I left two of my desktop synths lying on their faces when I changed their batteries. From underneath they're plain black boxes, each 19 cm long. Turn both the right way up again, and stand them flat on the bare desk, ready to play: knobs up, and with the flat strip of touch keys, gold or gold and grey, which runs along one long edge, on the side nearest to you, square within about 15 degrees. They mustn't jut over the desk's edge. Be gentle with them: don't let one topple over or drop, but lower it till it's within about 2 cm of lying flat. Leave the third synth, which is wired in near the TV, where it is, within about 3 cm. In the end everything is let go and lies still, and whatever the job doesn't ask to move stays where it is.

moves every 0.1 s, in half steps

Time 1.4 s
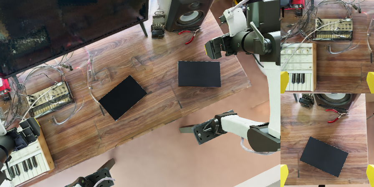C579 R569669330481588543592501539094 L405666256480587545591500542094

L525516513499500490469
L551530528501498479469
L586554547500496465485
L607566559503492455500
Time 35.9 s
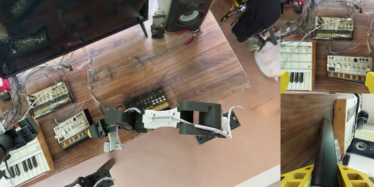C579 R448723252416544469459410482024 L403668256481588543590498544092

R500508507
R501508505
R503506502
R503506502
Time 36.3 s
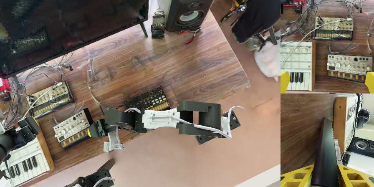C579 R448724253415544470459410482024 L403668256481588543590498544092

R503506502
R503506502
R504506500
R503506499
R503506499
R503506499
R503506499
R503506499
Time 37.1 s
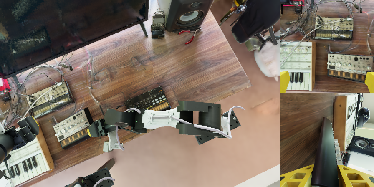C579 R448724253415544471459410482024 L403668256481588543590498544092

R503504499495502492540
R500504500493504489540
R495508497496502484540
R485496494498500485530
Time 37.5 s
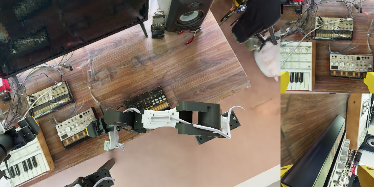C579 R450730255420555475448416484079 L403668256481588543590498544092

R477496491502498485520
R474500489504496486506
R476506486504494489500
R480510483504492493500
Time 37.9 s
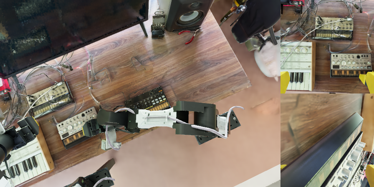C579 R449734256427565478438424483092 L403668256481588543590498544092

R486514485506492485500
R491518483508492475500
R498518487508492470500
R503514490508494470500
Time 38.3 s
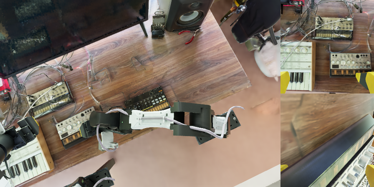C579 R448736256438576481427435479092 L403668256481588543590498544092

R510514494508494470500
R515512495509494473500
R516506496507494481500
R518502497504494486500
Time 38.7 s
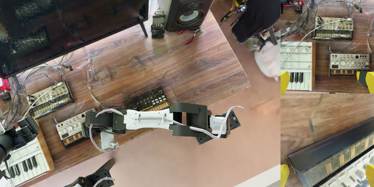C579 R451738258450585485418448476092 L403668256481588543590498544092

R516478496502494492500
R516456496499494497500
R510416494497494501500
R504378493497494505500
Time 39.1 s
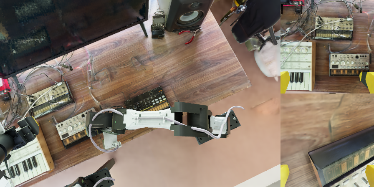C579 R457738258460591486413458475092 L403668256481588543590498544092

R488338493495494516500
R478308494495494527500
R482320492494494529500
R491346492495494525500
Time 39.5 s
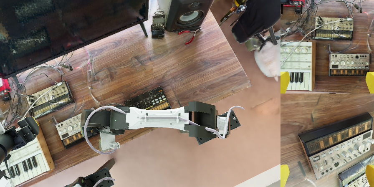C579 R455719258456589486415454475092 L403668256481588543590498544092

R495394492494494518500
R498426492494494515500
R498442492493494512500
R498442492493494512500
R498442492493494512500
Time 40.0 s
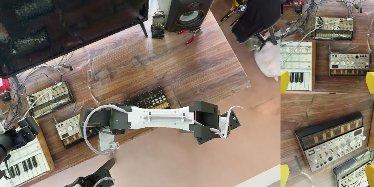C579 R455715258454588486416452474092 L403668256481588543590498544092

R498442492493494512500
R498446492493496512500
R497458493495496509500
R499480495
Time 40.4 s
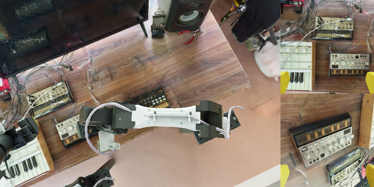C579 R455707257450585483419447474092 L403668256481588543590498544092

hold
R502510501
R502510501
R502510501
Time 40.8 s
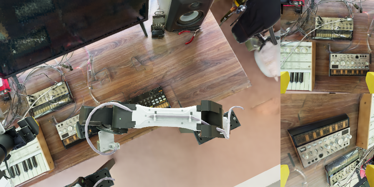C579 R455706257450585482420447474092 L403668256481588543590498544092

R502510501
R502510501
R502510501
R502510501
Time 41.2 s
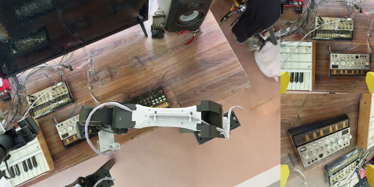C579 R455706257450585482420447474092 L403668256481588543590498544092

R502508501
R502508501
R502508501
R502508501
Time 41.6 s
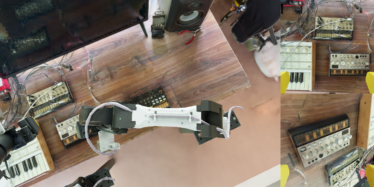C579 R455706257450585482420447474092 L403668256481588543590498544092

R502508501
R502508501
R502508501
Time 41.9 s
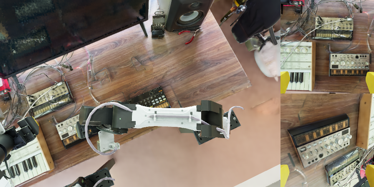C579 R455706257450585482420447474092 L403668256481588543590498544092

R502508501
R502508501
R502508501
R502506501
R499506502
done
